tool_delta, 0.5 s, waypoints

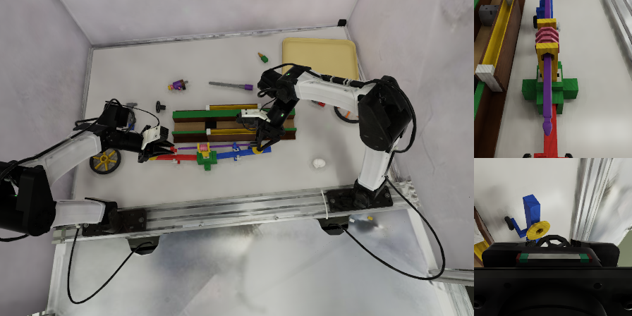R 61 769 343, -46 73 -51, 5 -55 -83, 45. L -225 770 324, 83 56 3, 4 -1 -100, 20. Camera 885, -1 93 36, 100 2 0

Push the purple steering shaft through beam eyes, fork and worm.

R497500498499500498455 L500500500500500500480
